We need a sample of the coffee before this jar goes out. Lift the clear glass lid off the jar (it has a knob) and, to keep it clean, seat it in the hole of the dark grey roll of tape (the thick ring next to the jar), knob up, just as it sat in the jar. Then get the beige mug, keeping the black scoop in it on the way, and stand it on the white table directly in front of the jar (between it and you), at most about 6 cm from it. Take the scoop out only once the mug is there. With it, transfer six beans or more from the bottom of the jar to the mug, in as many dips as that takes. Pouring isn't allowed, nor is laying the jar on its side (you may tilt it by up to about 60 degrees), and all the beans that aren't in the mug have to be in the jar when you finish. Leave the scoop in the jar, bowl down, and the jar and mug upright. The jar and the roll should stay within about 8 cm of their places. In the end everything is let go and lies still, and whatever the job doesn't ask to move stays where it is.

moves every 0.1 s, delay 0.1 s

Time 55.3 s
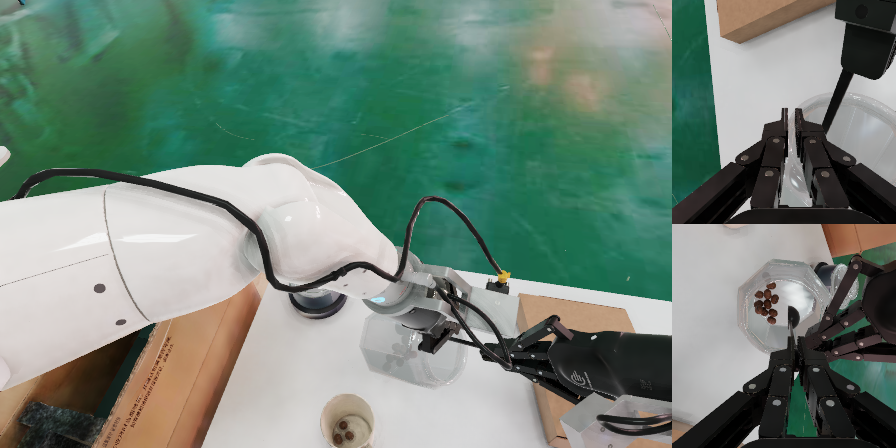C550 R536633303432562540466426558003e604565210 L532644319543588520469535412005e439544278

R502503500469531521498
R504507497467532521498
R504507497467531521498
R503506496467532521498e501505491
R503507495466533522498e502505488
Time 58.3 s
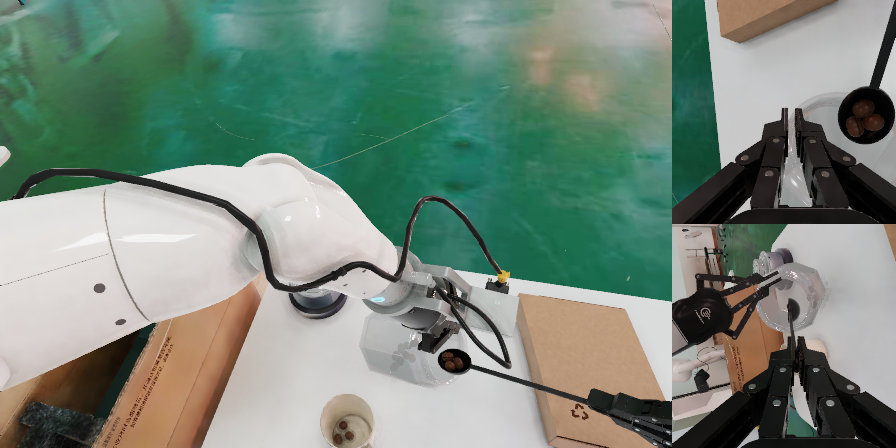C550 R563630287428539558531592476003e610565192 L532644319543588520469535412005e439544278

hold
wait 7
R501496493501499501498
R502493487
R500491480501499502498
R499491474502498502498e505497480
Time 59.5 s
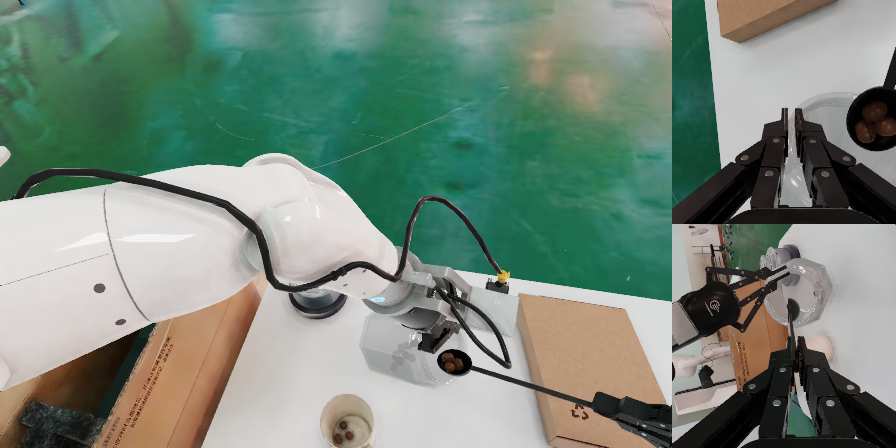C550 R563626283427536558530593479003e611565188 L532644319543588520469535412005e439544278

R486497469502500503498
R474501468501502503498
R466509472500502502498
R464510481
R460512489
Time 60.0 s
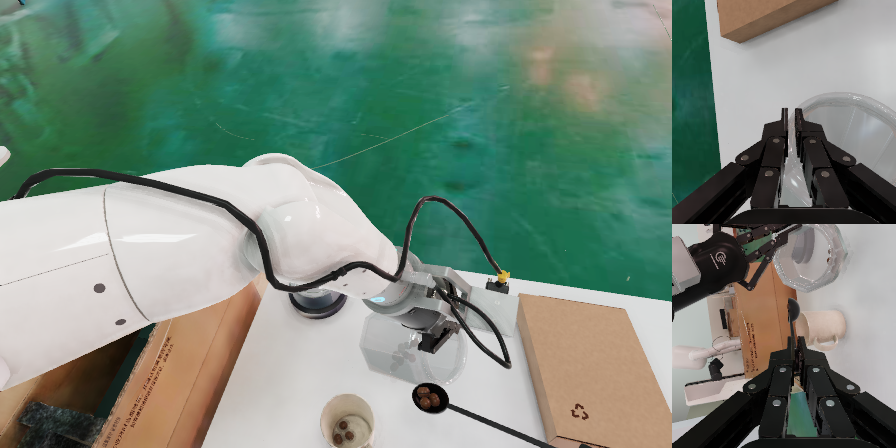C550 R548627270426531559526595482003e611565171 L532644319543588520469535412005e439544278

R460513495
R461510500499500499498
R462510500498499498498
R469510501 L495497501499499497496
R474511502499498500498 L491494503499498493496
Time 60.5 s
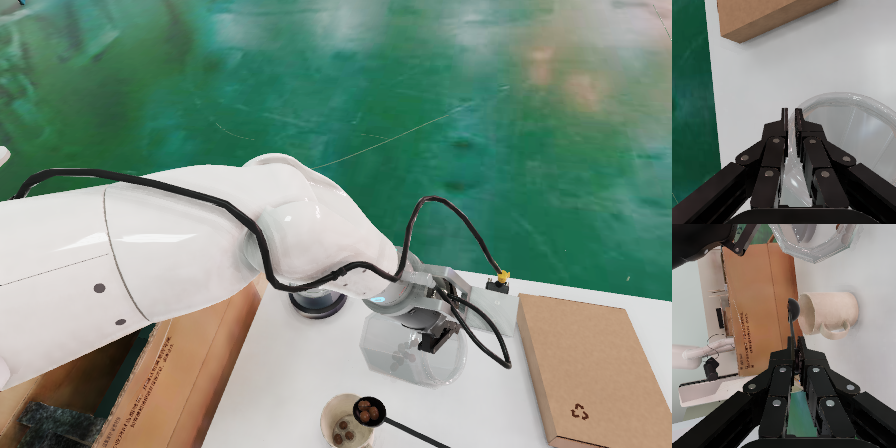C550 R531631269426533558527594481003e609567166 L532644319544588520469535412005e437544277

R484513509499493498498 L484493507498496490496
R494513519500489496498 L480492510497494489496
R497508520507487489498 L476492511496492487496
R492506512513485484498 L475492511496492485496
R490501506524480478498 L473496511495491484496
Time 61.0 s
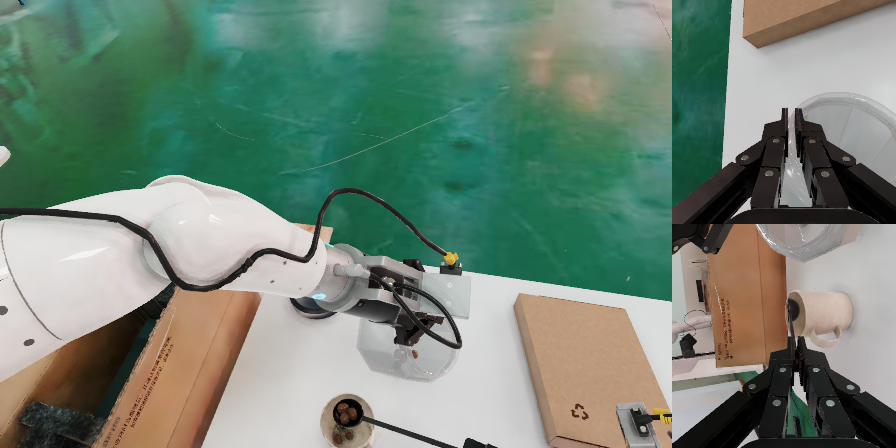C550 R524637277421541547543590495003e608571180 L525639322561577520484537408005e419550271

R490495506534476473498 L472499511494490484496
R491492503539473473498 L473500509493490485496
R494492502541472474498 L474501508493489485496
R495495499542472477498 L475502507493489485496
R493496495543472479498 L475505505493489485496
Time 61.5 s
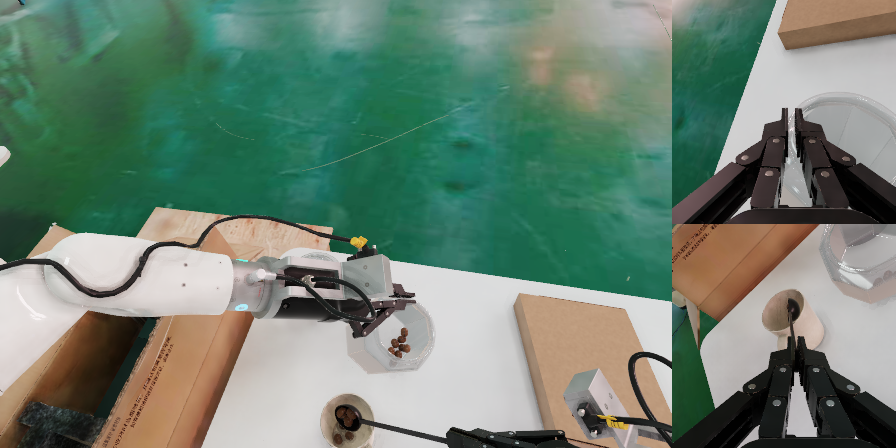C550 R520634278422547541561542567003e608570185 L513638328575561525505532405005e406560259

R495501491542474481498 L476505504492488485496
R496504488542474482498 L477505503491488484496
R497505487542475481498 L478507502492489485496
R497504488543476480498 L481509500492488486496
R500492498517485491498 L486510497493489489496
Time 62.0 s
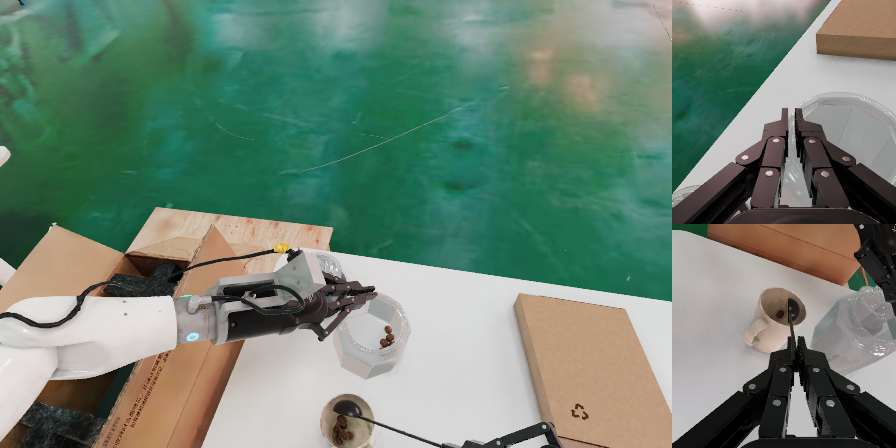C550 R518633274419545539511446583003e605573185 L498640333582543537534515407005e404572247

R505480509491495502498 L487512495494490490496
R508462519478507504498 L488512495495490492496
R504457512466515505498 L490512495495490494496
R507452518462519503498 L496509493497495497496
R510448528459523501498e510450554 L499507493
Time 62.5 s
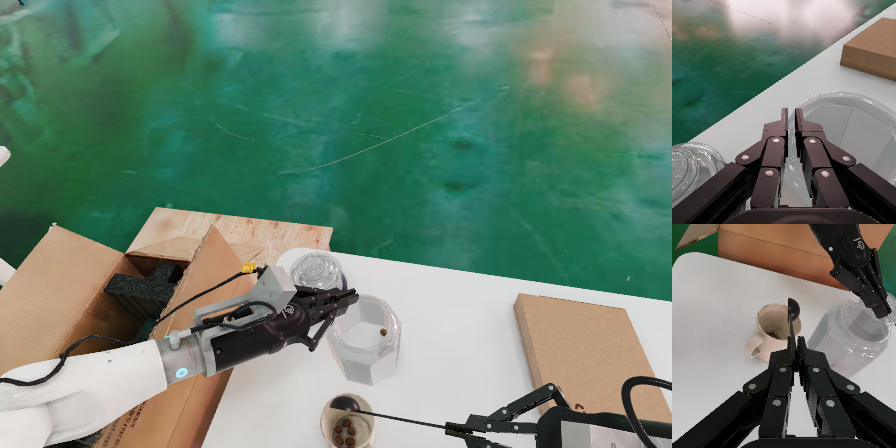C550 R519620279419550530522479595003e608566197 L493643334580535548550504413005e403578239

R509449537457530499498e505445558 L501505494
R507450543454537498498e496438563 L501505495
R505458550453544499498e487435566 L501504496
R504463557451550499498e475430570 L501504496
R502476561451554499498e465432570 L501504496
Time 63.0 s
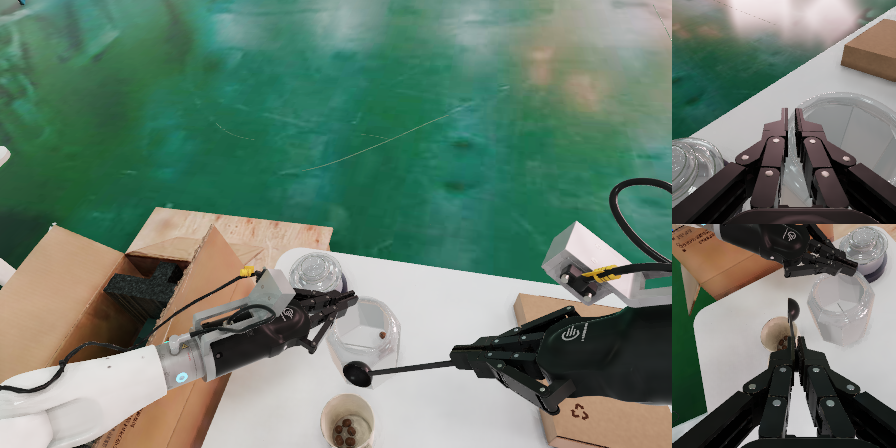C550 R521603293430566528559533574003e608547218 L492643333580535548551503414005e403579237

R500485562452556500498e453434569 L500504496
R499502555455556500498e451448558 L500503497
R497515545460553501498e450462547 L500503498
R492531526471540499498e460483532 L499503498
R487540511483524497498e470499520 L499503498
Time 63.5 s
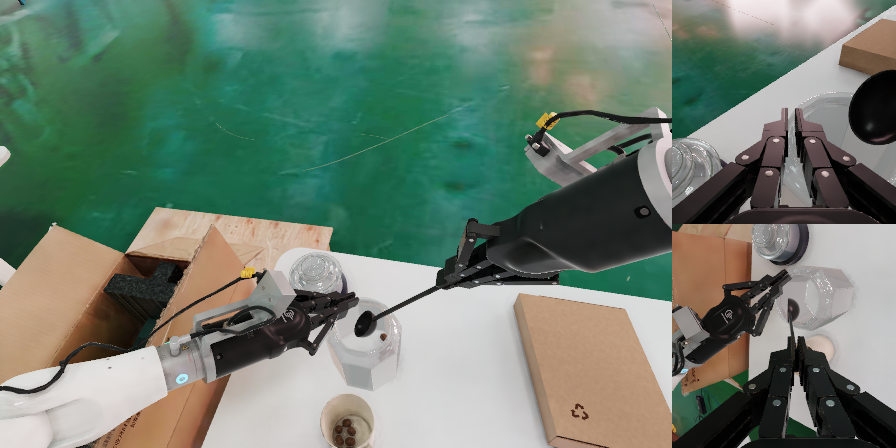C550 R521604314449582526580556480003e592529241 L493643333580535548550503414005e403579237

R482544505492510496498 L499503499
R479546506497503496498 L499503499
R482541503 L499503499
R488535501 L499503499
R495529502 L499503499
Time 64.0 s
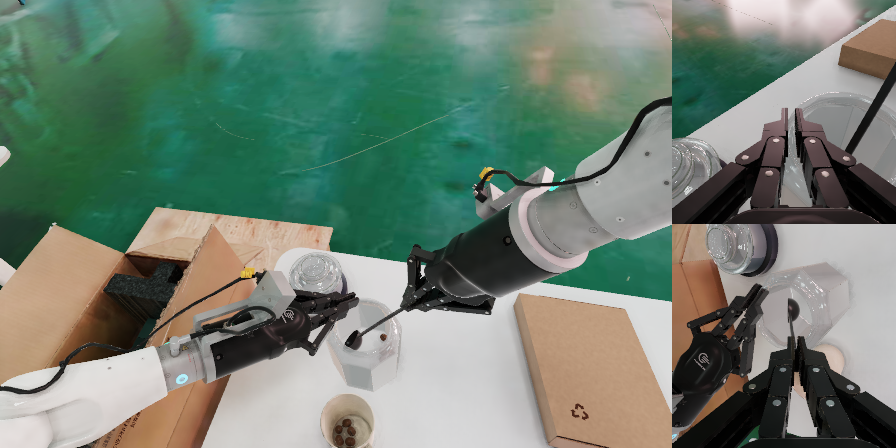C550 R512624317457587523578549461003e580533248 L493643332580535548550503414005e403579237

R494525501 L499503499
R496518501 L499503499
R497513500 L499503499
R499507500 L499503499
R500504499 L499503499
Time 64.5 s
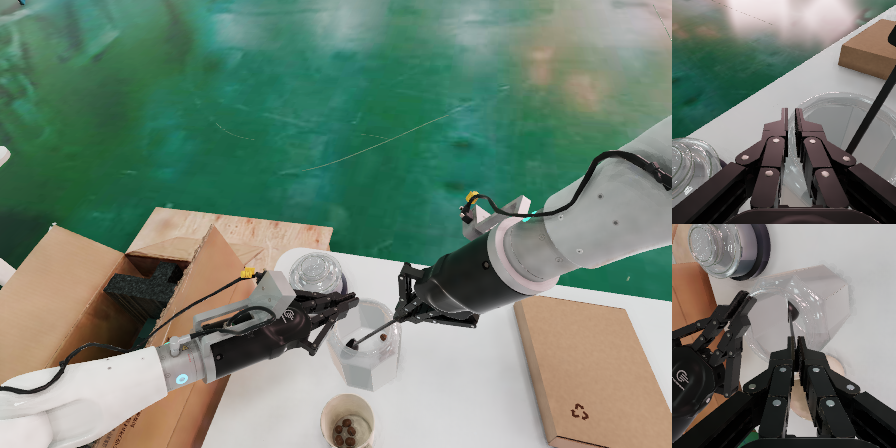C550 R510633318457587523578549461003e578539248 L493643332580535548550503414005e403579237

R501502499 L499503499
R501502499 L499503499
R501502500 L499503499
L499503499
L499503499
L499503499
L499503499
L499503499
R500500500500500500538 L499502499500500501526
R500500500500500500538 L499500500500500500526
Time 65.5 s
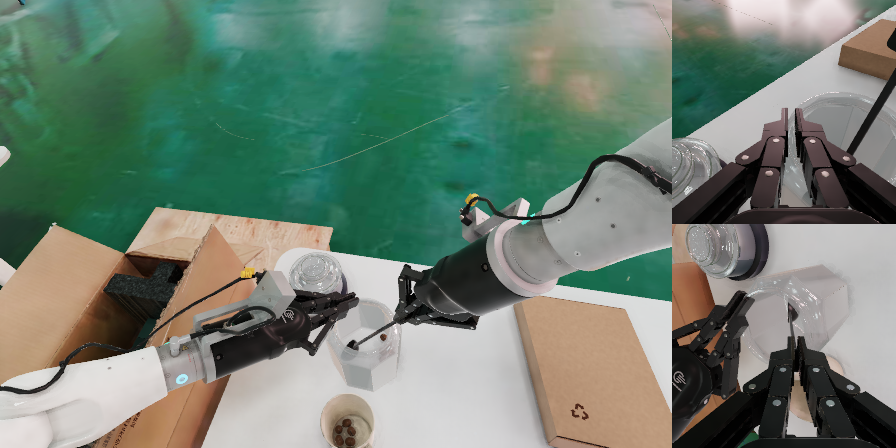C550 R510633318457587523578549461007e578539248 L493644332580535548550503414008e403579237

R500499500500500500529 L499495501500500500519
R500498500500500500511 L500487504501500499505
R504491498 L497479502
R507484496 L493474501
R512476496 L485471498
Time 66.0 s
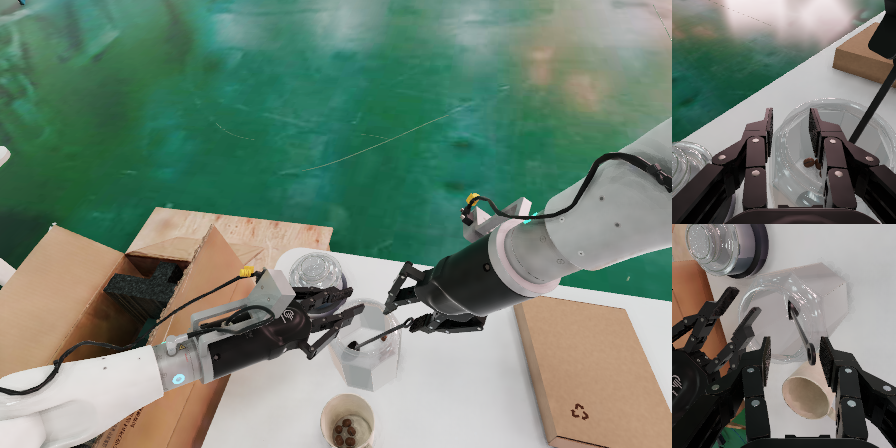C550 R511631317457588523578548461040e579537247 L493638330581535547549502413029e398576235

R514471495 L478471495
R515469495 L473473492
R514470494 L471475491
R511477495 L475482492
R508483497 L481485493
